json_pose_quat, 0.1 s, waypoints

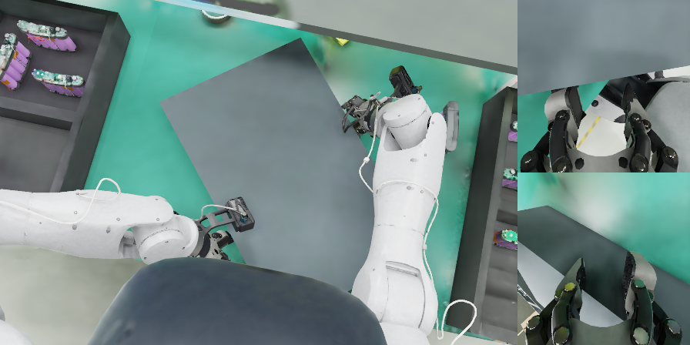R 591 -132 87, 36 36 -86, -47 -72 -50, 49. L 204 68 91, -6 -47 -88, -70 -61 37, 48. Camera 193 -3 1068, 21 5 -98, 23 -97 0
{"right": {"position": [0.591, -0.132, 0.087], "rotation": [0.235, -0.920, 0.289, -0.121], "gripper": 0.049}, "left": {"position": [0.204, 0.068, 0.091], "rotation": [0.237, 0.895, -0.371, 0.066], "gripper": 0.048}}

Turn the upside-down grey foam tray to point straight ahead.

{"right": {"position": [0.593, -0.135, 0.088], "rotation": [0.236, -0.920, 0.288, -0.125], "gripper": 0.048}, "left": {"position": [0.188, 0.048, 0.090], "rotation": [0.240, 0.897, -0.366, 0.061], "gripper": 0.049}}
